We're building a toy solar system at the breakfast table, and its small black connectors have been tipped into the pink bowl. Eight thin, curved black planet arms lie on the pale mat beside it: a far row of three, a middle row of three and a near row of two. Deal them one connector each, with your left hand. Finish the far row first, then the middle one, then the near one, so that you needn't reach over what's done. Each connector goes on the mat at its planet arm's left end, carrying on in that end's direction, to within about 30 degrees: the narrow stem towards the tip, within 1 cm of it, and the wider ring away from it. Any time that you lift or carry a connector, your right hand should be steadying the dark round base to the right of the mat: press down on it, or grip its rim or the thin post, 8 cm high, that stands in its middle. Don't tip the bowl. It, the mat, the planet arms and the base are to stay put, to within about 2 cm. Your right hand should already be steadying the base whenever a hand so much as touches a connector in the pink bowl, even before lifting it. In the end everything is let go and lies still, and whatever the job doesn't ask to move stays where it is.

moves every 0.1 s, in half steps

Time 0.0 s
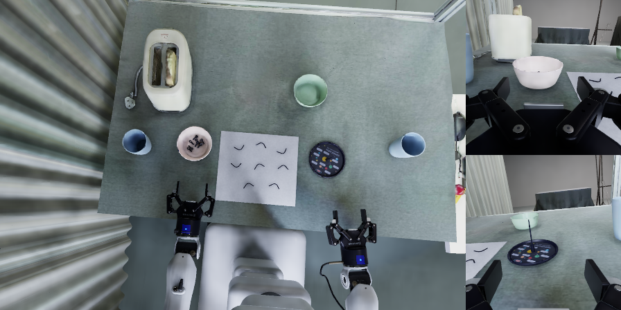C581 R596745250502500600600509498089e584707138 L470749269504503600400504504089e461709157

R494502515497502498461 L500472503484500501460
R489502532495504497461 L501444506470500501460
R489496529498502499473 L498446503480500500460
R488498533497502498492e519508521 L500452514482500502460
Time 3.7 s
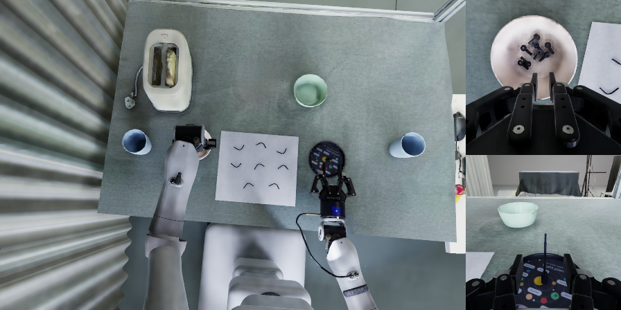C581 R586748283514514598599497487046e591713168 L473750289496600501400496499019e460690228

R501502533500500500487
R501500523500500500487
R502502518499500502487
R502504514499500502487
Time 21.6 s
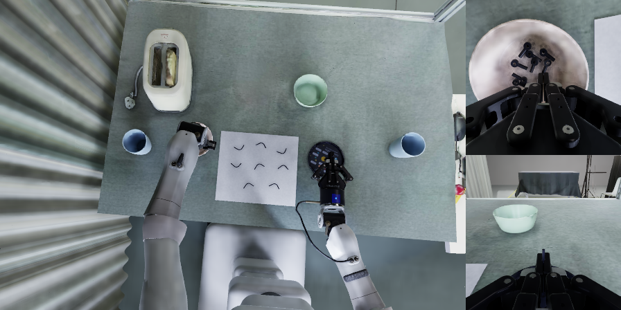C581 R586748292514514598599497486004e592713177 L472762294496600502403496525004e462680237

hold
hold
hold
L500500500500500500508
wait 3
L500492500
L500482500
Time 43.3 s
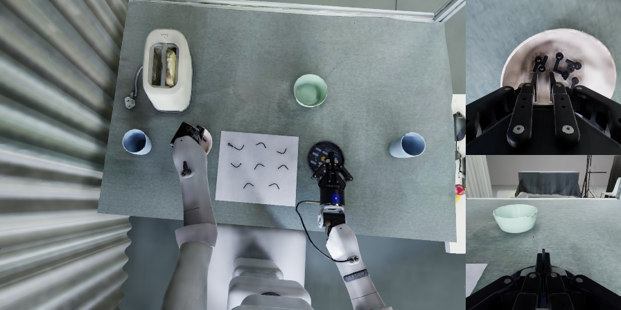C581 R586748292514514598599497486004e592713177 L472762294501600500454500411018e479686233

L492498501
L493500503
L490500503
L490498503
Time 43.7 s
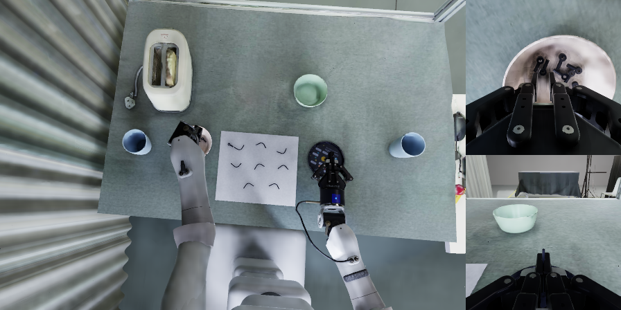C581 R586748292514514598599497486004e592713177 L470762294502600500454501411018e478686233

L494498501500500500495
L499500502500500500495
L499500502500500500495
L499498502500500500495
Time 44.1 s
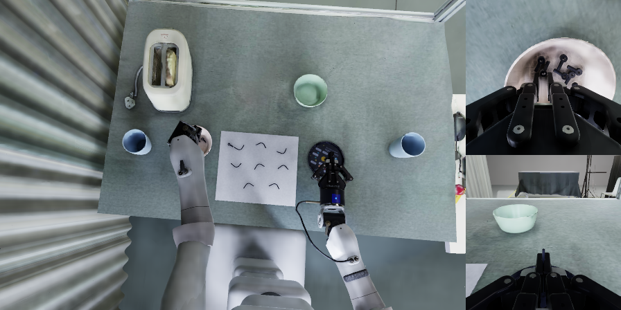C581 R586748292514514598599497486004e592713177 L470762294501600500454500411012e478686234

L499498502501500498495
L499500502501500498495
L500502500500500500495
L500500500500500500495
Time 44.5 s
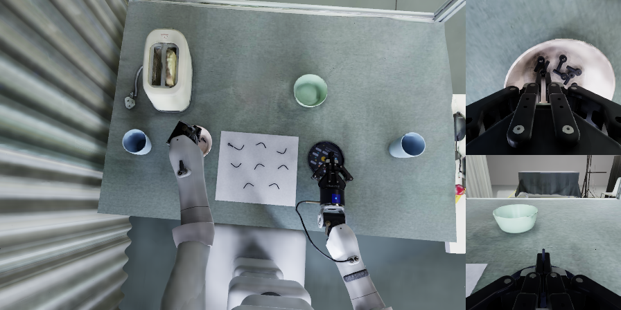C581 R586748292514514598599497486004e592713177 L470761294502600500454501411008e477686234

L500500500500500500495
L500500500500500500508
hold
hold
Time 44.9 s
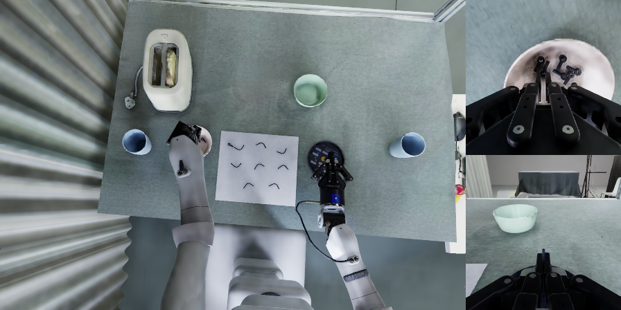C581 R586748292514514598599497486004e592713177 L470761295502600500454501411009e477686233

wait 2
L500490500
L498482499
L498464499
L500450497
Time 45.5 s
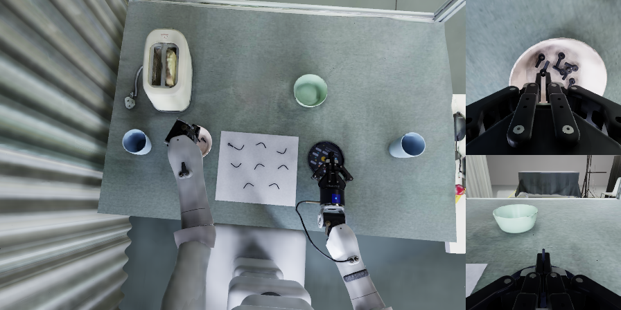C581 R586748292514514598599497486004e592713177 L470755294502600500454501411009e478688232

L517446500502518501500
L533448499504534501500
L554466497504540501500
L567482496503540502500
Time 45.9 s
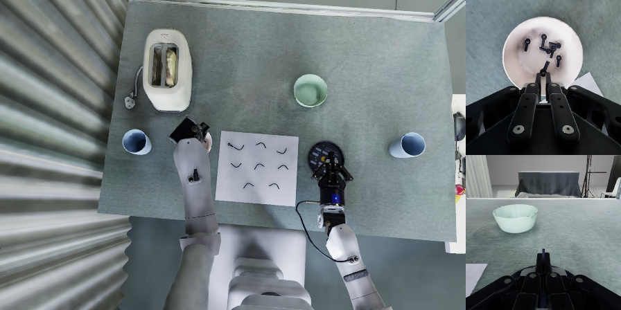C581 R586748292514514598599497486004e592713177 L477746294502600502434502425009e481691229

L545494495500522500500
L544500497503522500500
L560502499503534500500
L547502497500524500500
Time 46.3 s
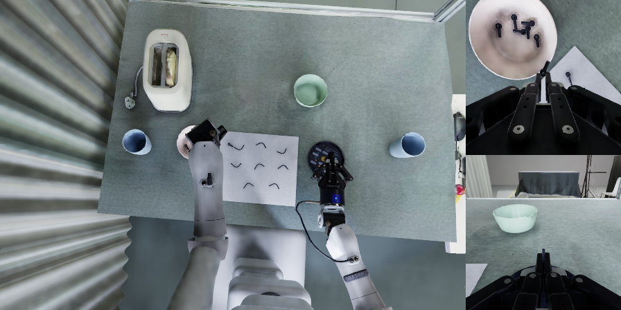C581 R586748292514514598599497486004e592713177 L487746293502600503421503439009e486692227

L544506497502524501500e498506496
L560510499504534501500e499506494
L537510497502522501500
L537510497502522501500
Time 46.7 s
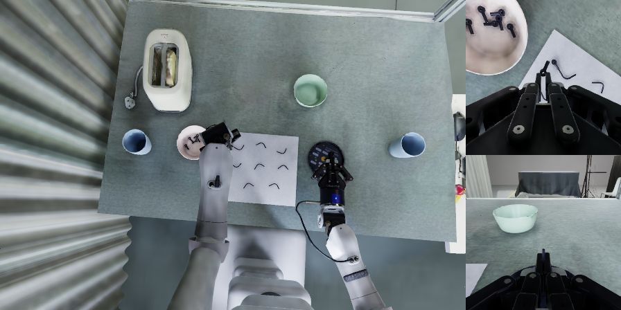C581 R586748292514514598599497486004e592713177 L496747292502600505411504454009e486692226

L553514498503536502500
L560516496503542500500e497500500
L551516497503540500500e488500503
L532516501504538505500
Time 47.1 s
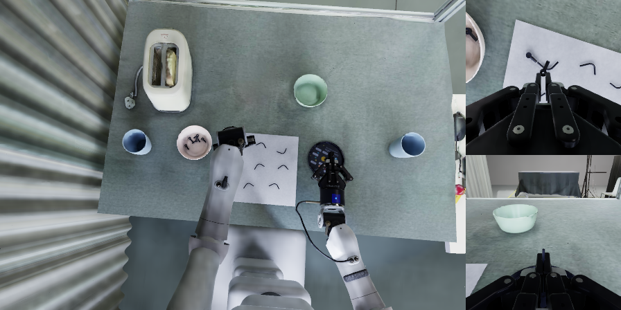C581 R586748292514514598599497486004e592713177 L506751291503600506402504482009e486692226

L533514499505538503500
L532512501506540502500
L528514498504540501500e484496508
L524514497503538502500e479494509
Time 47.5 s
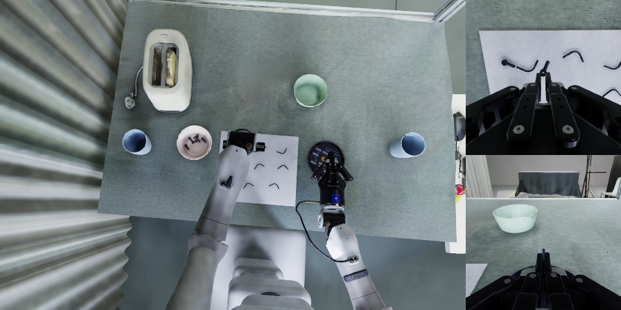C581 R586748292514514598599497486004e592713177 L512754290505600508401504511009e486692227

L509514501505540506500
L512512501506540502500
L509512501504538501500
L507512500503538502500
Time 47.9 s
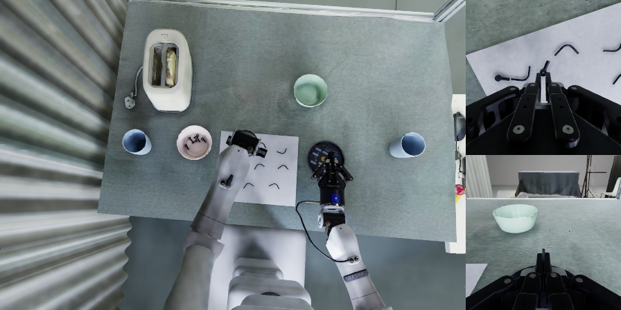C581 R586748292514514598599497486004e592713177 L513757290506599510408502540009e484691228

L506510502505538503500
L503510502506532502500e482490512
L502512501503526502500e481490513
L493512503502514504500
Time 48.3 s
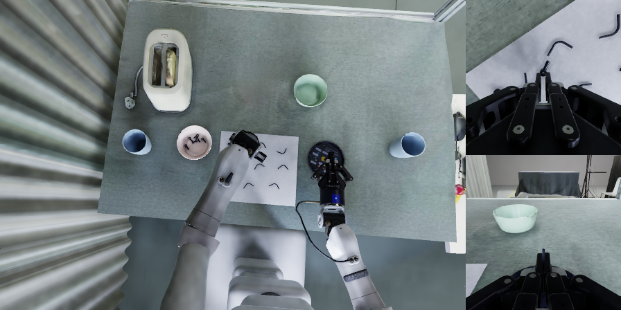C581 R586748292514514598599497486004e592713177 L513759290507599512419499559009e481689230

L499508504
L500510503
L503508502
L503506500
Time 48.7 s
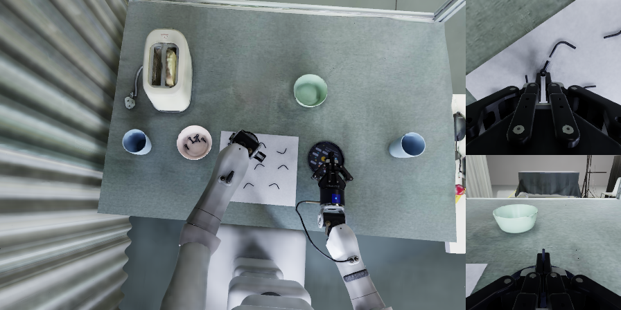C581 R586748292514514598599497486004e592713177 L513761291507599512419499559009e482688231

L503506500
L503506500
hold
hold
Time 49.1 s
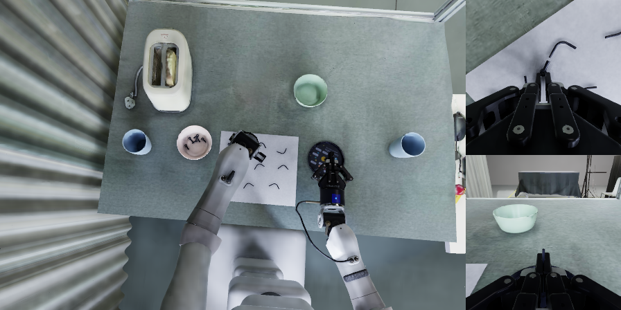C581 R586748292514514598599497486004e592713177 L513762291507599512419499559009e482688231

hold
L502498501500500500514
L502498501500500500507
L500488500
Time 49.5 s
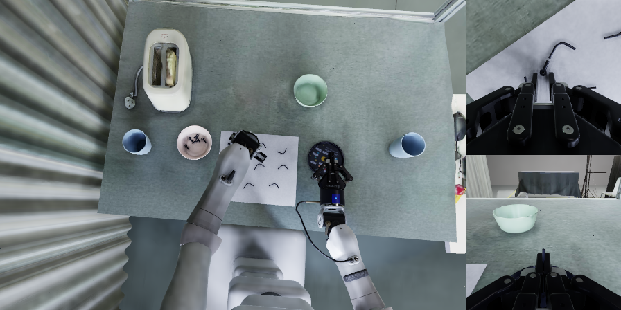C581 R586748292514514598599497486004e592713177 L514762291507599512420499559017e482688231

L497478498
L474462499500516503500
L454450499501532506500
L436456503503532507500e430492509
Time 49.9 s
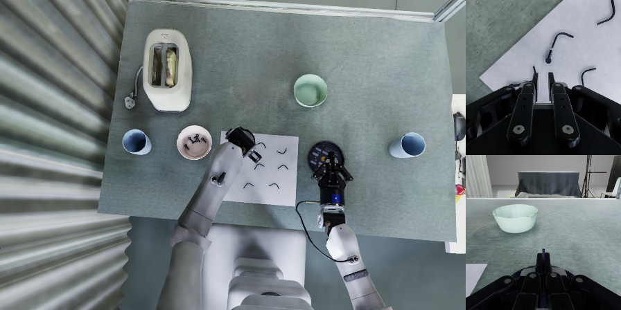C581 R586748292514514598599497486004e592713177 L508753291507599511430497571016e475689231

L430470501501528506500e429486510
L429478503500524507500
L432480505501526506500
L430482504501532506500
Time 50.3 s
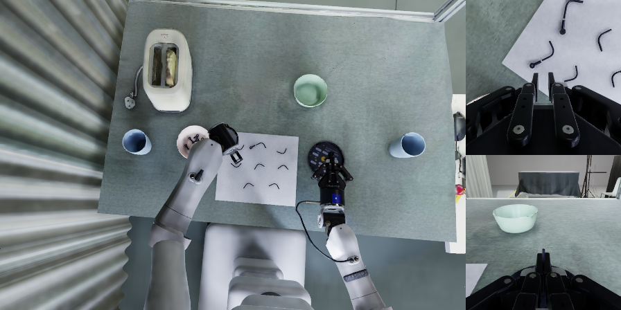C581 R586748292514514598599497486004e592713177 L494749291506599510447495585016e463686232

L446488503501522506500
L450490504501524506500e453468513
L444490502499534504500e444452519
L430488509500536510500
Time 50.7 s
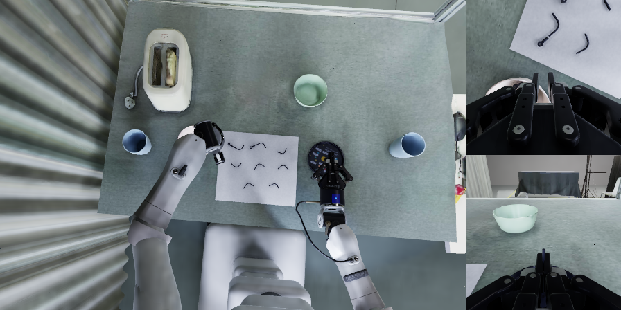C581 R586748292514514598599497486004e592713177 L484747292506599508467495594016e454678235

L439492506500536507500
L439488510502538511500
L436488511502542511500e507352559
L439488510500546510500e542358555
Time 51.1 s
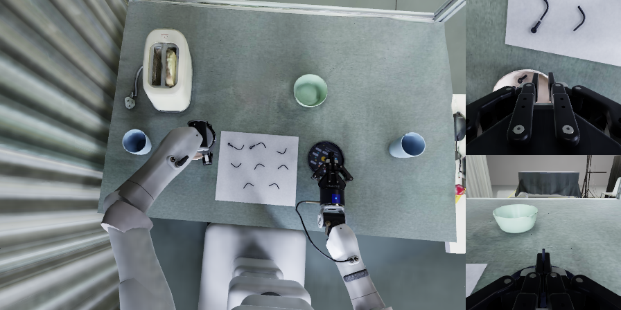C581 R586748292514514598599497486004e592713177 L478748292506600506491495599016e450659244

L433486511501548513500e564376548
L433482514501552513500e572402537
L436480518501552513500e563434525
L450482515499550512500e542466513
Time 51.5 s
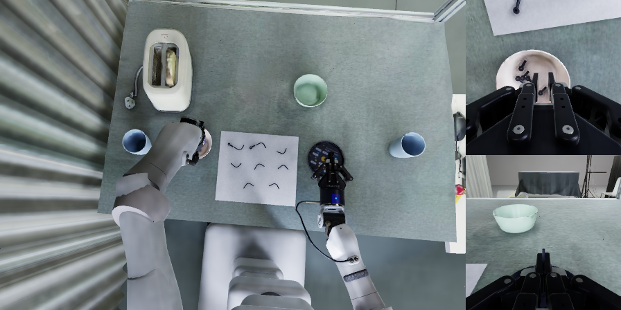C581 R586748292514514598599497486004e592713177 L468746294503600503525496597016e460645249

L470492508499542509500
L482502502498538503500
L483504503496538502500
L490502500499522502500
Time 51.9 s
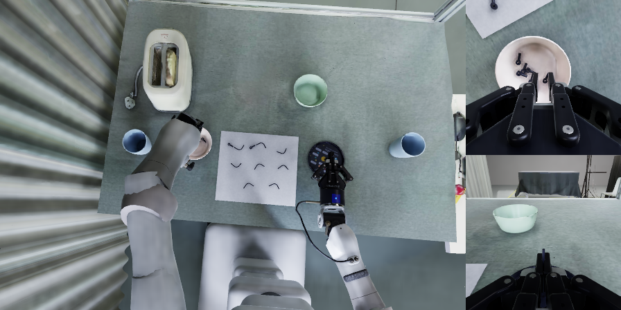C581 R586748292514514598599497486004e592713177 L464746296501600501550499586016e463645250

L493506500499518502500
L490504500496522502500
L490506500498524503500
L493510500499520502500
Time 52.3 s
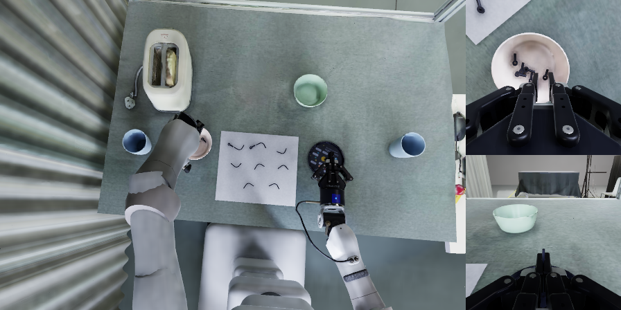C581 R586748292514514598599497486004e592713177 L462747296499600500563501577016e464645250

L494512498497516500500
L494512498497514500500
L497508498500508500500
L498504499e490506497
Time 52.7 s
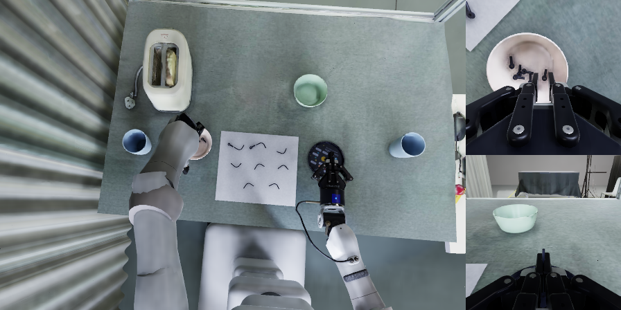C581 R586748292514514598599497486004e592713177 L462748296499600499570502572016e465647250

Le490504497
hold
hold
hold
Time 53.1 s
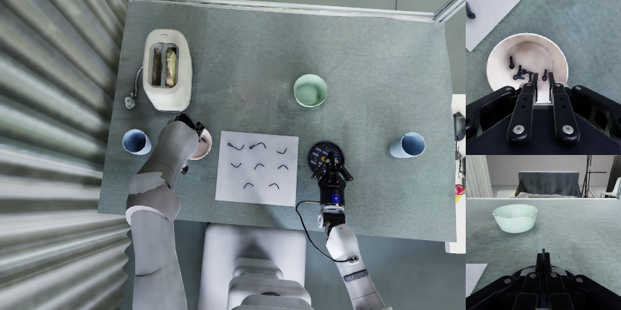C581 R586748292514514598599497486004e592713177 L462748296499600499570501572016e464648250

L498522499
L497538498
L501538491
L502532494
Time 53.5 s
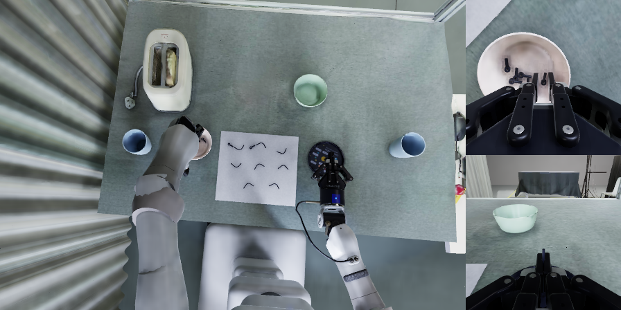C581 R586748292514514598599497486004e592713177 L461754296499600499569501572016e465654249

L502526497
L501524496
L500518497
L500514497
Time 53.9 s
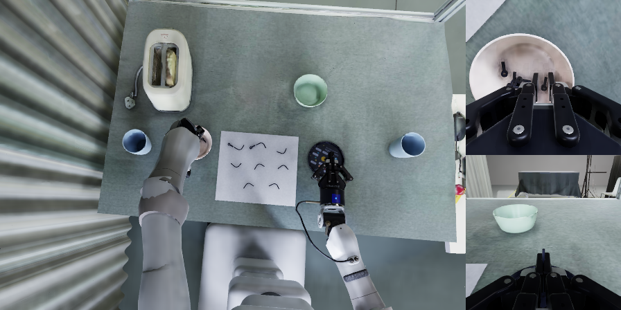C581 R586748292514514598599497486004e592713177 L461758296499600499569501572016e466659248

L500514497
L501514498
L502510497
L502508497
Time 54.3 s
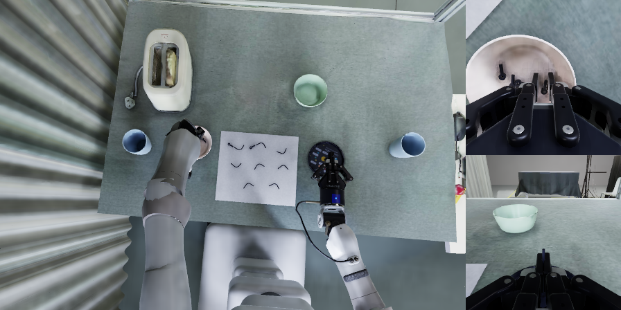C581 R586748292514514598599497486004e592713177 L461760296499600499569501572016e467662247

L501508498
L501508498
L500506497e496514495
L501504498498502499495
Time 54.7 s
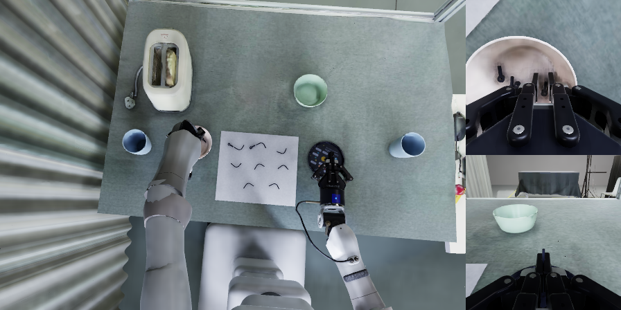C581 R586748292514514598599497486004e592713177 L461761296499600499570502571015e467663246

L501502498498498499495
L500500500500500500495
L503500500500500500495
L501500498500500500495
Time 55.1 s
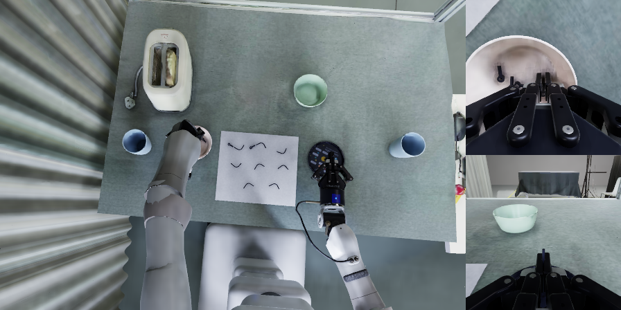C581 R586748292514514598599497486004e592713177 L461762296499600499570502572006e467664246

L500500500500500500495
hold
hold
hold
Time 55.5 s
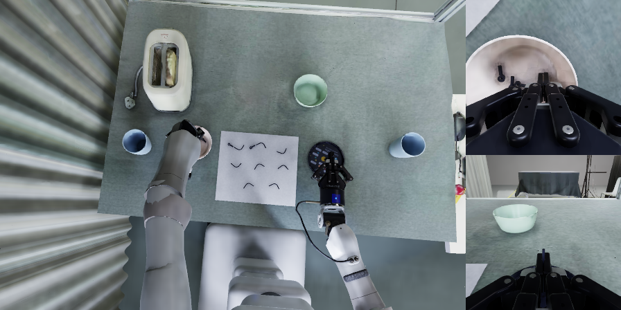C581 R586748292514514598599497486004e592713177 L461762296499600499570502572004e466663246

hold
L500500500500500500508
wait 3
L500490500
L500480500
L501458506
L503444507
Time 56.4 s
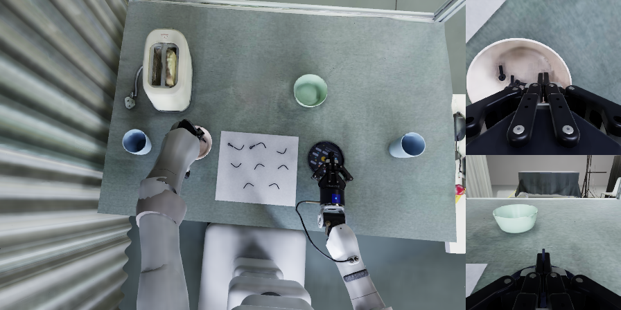C581 R586748292514514598599497486004e592713177 L461757295499600498570502571004e464657248

L523432509505496496500
L541428508509492491500
L558448505507492490500
L566470503506492492500
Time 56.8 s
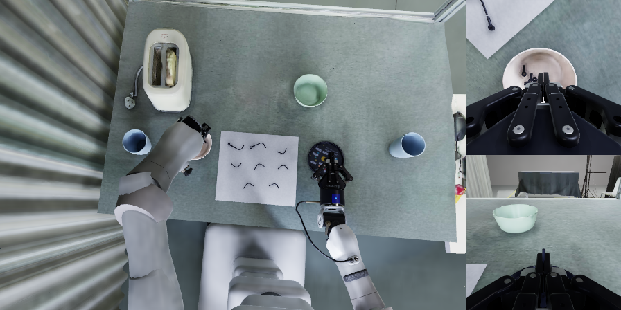C581 R586748292514514598599497486004e592713177 L470746295503600503566496575004e461644250

L573482498505494494500
L550488499e533476506
L550494499503498495500e540482506
L560498502507498497500
